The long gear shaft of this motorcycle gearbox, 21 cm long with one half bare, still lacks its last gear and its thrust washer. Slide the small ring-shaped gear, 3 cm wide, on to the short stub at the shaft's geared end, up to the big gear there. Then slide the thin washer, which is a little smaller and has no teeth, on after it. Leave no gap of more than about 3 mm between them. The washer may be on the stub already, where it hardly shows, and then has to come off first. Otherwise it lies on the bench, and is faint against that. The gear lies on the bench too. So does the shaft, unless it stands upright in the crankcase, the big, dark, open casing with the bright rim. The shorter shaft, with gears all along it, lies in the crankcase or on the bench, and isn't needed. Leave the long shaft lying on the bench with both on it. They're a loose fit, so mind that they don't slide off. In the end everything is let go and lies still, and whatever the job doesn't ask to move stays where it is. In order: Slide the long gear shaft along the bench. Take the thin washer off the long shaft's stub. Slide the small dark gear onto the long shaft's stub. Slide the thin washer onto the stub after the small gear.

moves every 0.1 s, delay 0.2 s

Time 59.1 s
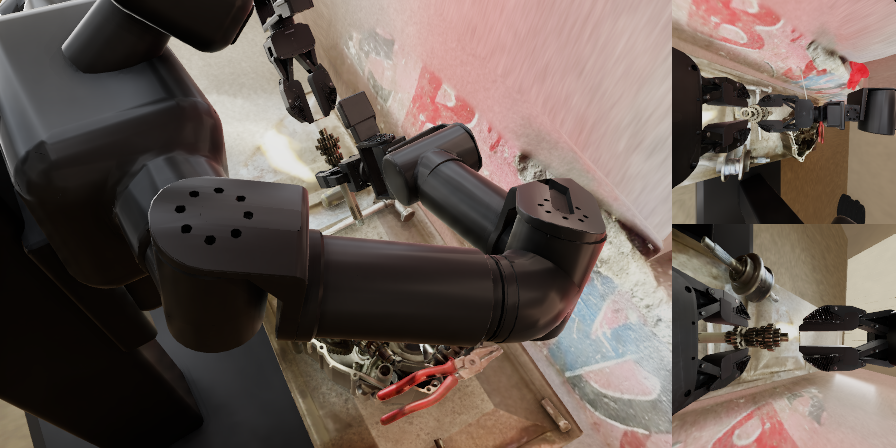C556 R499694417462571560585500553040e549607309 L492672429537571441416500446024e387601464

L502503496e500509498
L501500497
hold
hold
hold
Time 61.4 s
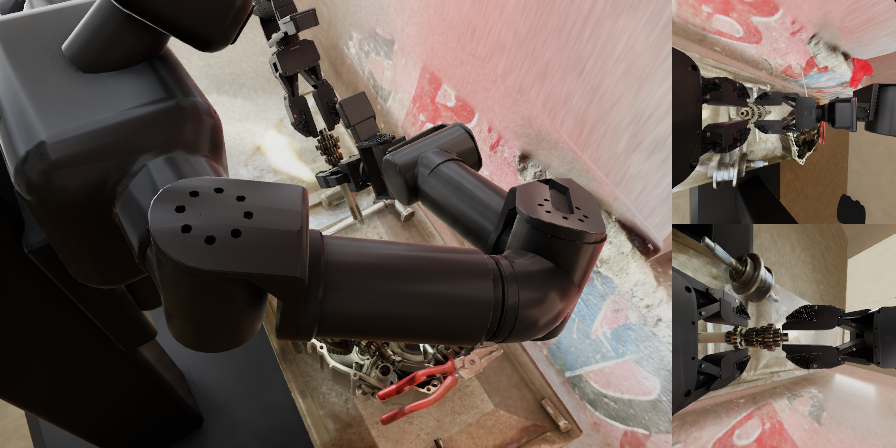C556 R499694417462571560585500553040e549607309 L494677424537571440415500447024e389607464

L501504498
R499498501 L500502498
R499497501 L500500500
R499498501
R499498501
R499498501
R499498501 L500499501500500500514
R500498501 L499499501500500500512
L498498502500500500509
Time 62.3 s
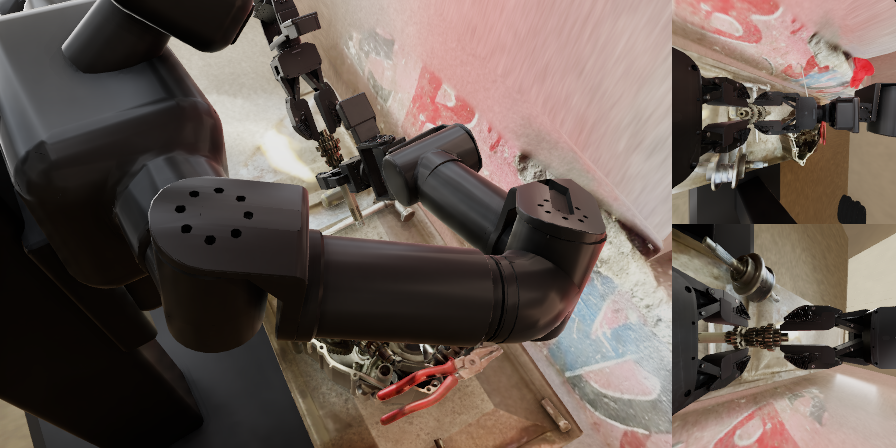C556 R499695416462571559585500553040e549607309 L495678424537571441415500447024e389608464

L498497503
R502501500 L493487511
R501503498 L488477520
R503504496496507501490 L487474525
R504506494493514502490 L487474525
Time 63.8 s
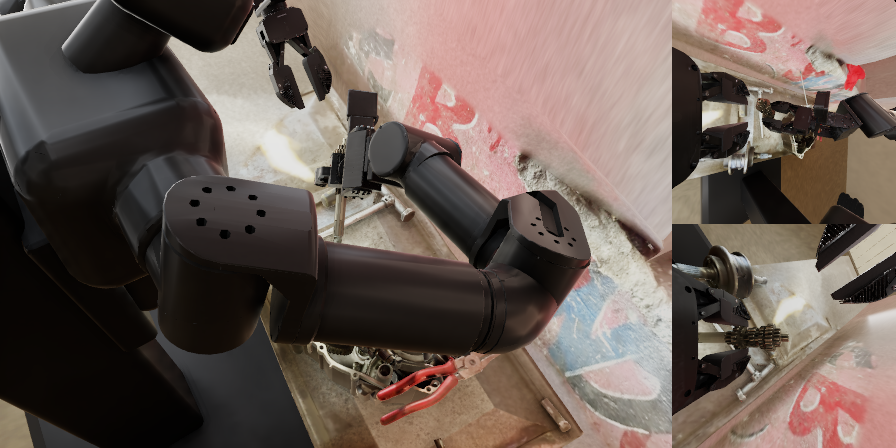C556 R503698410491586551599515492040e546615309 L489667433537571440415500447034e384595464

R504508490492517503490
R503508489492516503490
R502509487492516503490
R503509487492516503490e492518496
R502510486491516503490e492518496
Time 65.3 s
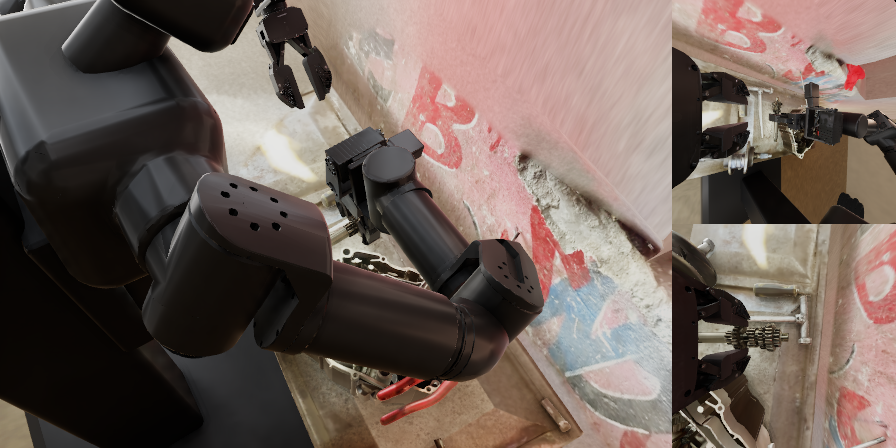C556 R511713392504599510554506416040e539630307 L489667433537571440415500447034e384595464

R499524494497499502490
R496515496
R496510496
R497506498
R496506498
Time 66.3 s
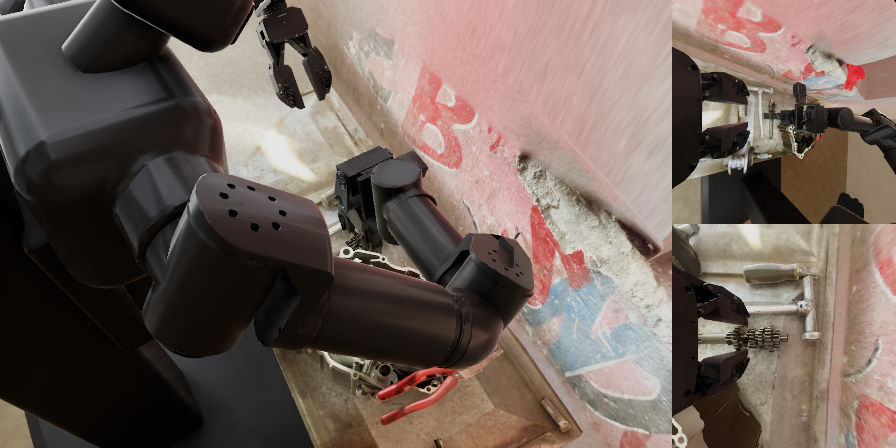C556 R511724391500600506552506415049e538631311 L489667433537571440415500447034e384595464

R498504495
R500502497
hold
R500489500
R500477500
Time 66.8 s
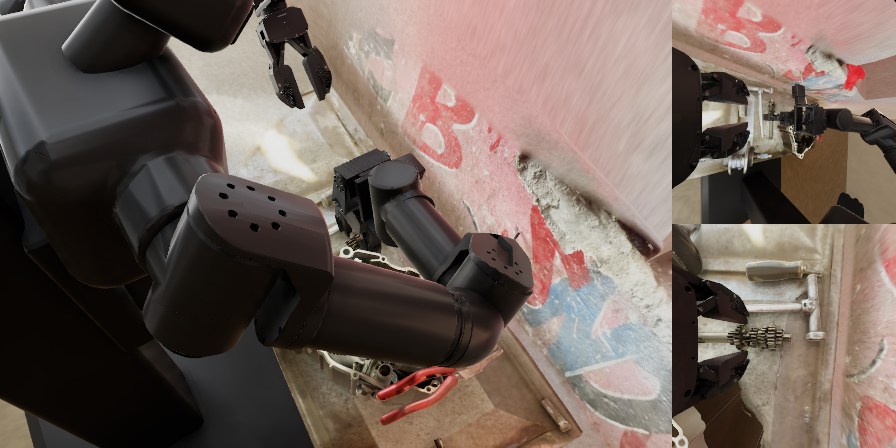C556 R510725390499600505553505415052e538631311 L489667433537571440415500447034e384595464

R501482502
R501484503
R500483501
R500481503
R500489502e506488504
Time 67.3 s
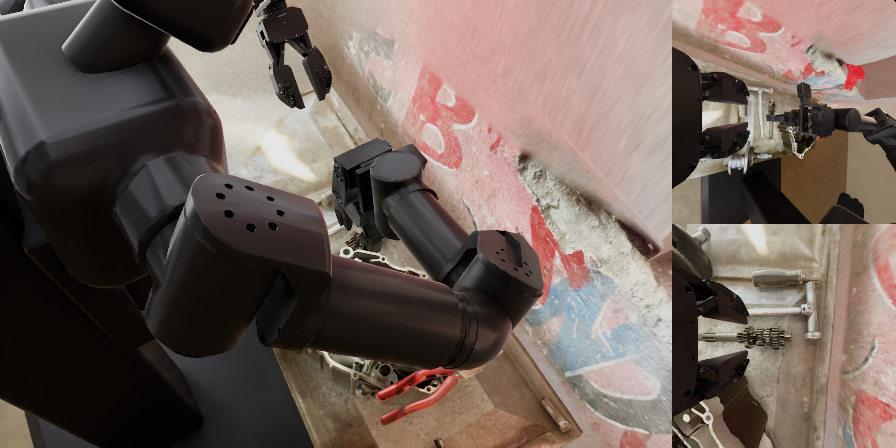C556 R510716390499600505553505415052e540628310 L489667433537571440415500447034e384595464

R500491502e507487505
R501491501
R499491502
R499493501
R500493502
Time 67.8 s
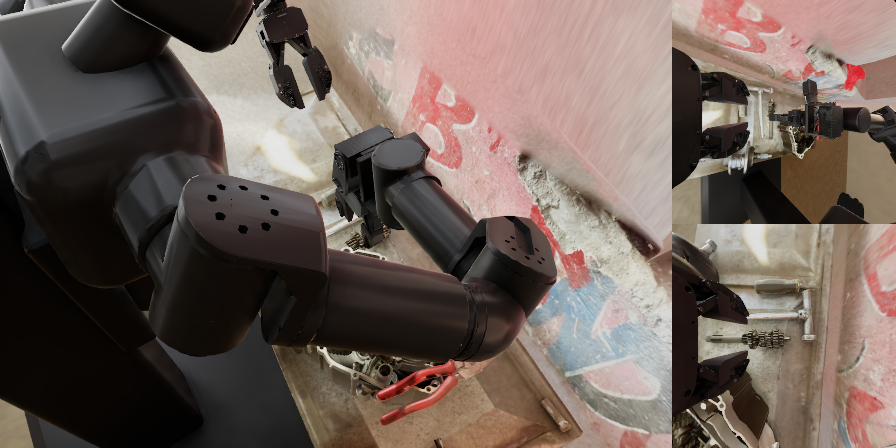C556 R510712390499600505553505415052e542624311 L489667433537571440415500447034e384595464

R500493502e505488505
R501493502e506486506
R501494501
R498497500
R498499500
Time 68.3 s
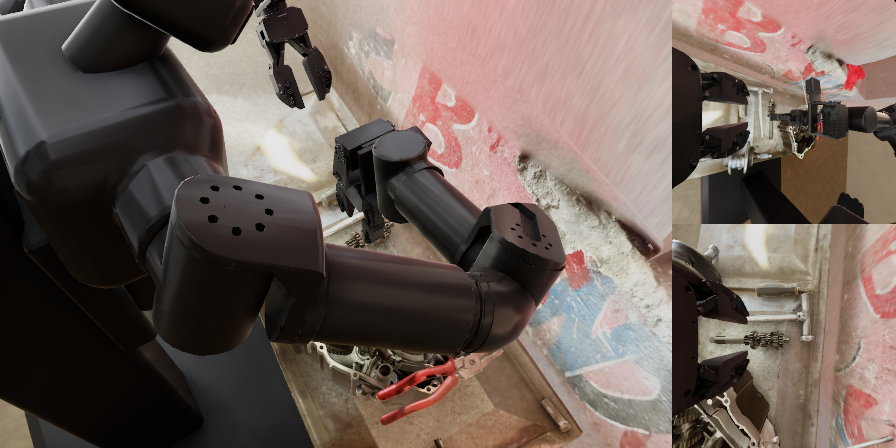C556 R511709391499600506552505415052e544620312 L489667433537571440415500447034e384595464

hold
hold
hold
hold
hold
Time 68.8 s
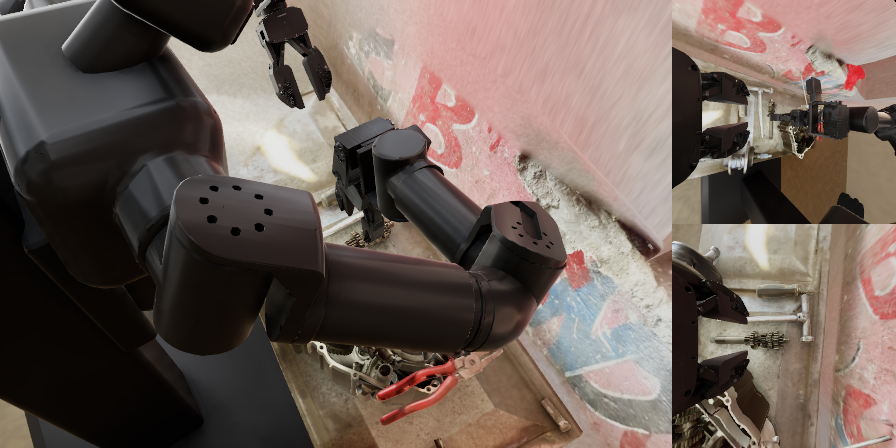C556 R510708391499600506553505415052e544620312 L489667433537571440415500447034e384595464

hold
hold
hold
hold
hold
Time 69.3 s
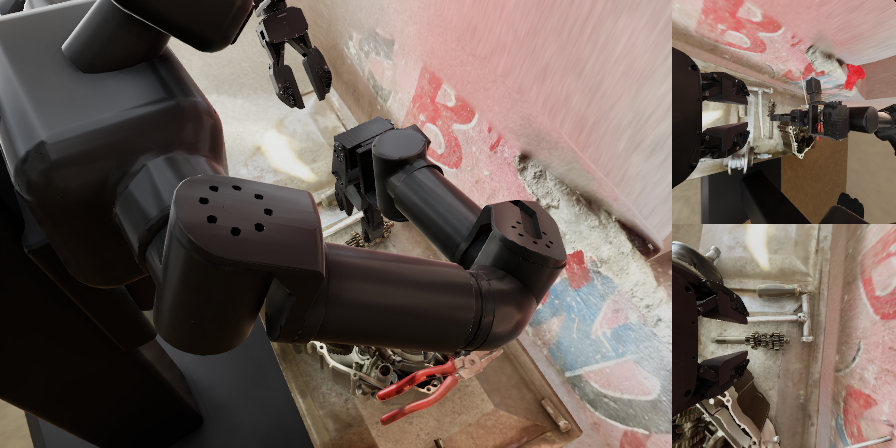C556 R510708391499600506553505415052e544620312 L489667433537571440415500447034e384595464

hold
hold
hold
hold
hold
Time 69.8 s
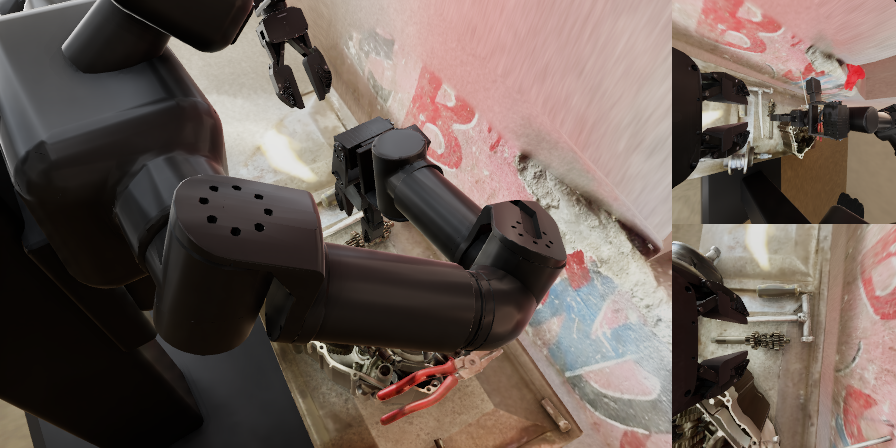C556 R510708391499600506553505415052e544620312 L489667433537571440415500447034e384595464

done
